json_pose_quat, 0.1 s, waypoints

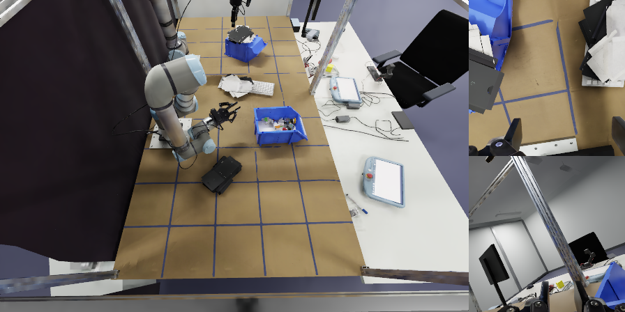R 438 -337 215, 84 50 21, 54 -73 -42, 28. L 431 261 369, -9 3 -100, -17 -99 -2, 87. Camera 421 -1131 1018, 0 49 -87, 100 -1 -1
{"right": {"position": [0.438, -0.337, 0.215], "rotation": [0.366, -0.627, -0.029, -0.687], "gripper": 0.028}, "left": {"position": [0.431, 0.261, 0.369], "rotation": [0.013, -0.995, 0.085, 0.044], "gripper": 0.087}}

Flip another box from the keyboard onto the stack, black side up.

{"right": {"position": [0.449, -0.237, 0.155], "rotation": [0.488, -0.702, -0.009, -0.519]}}
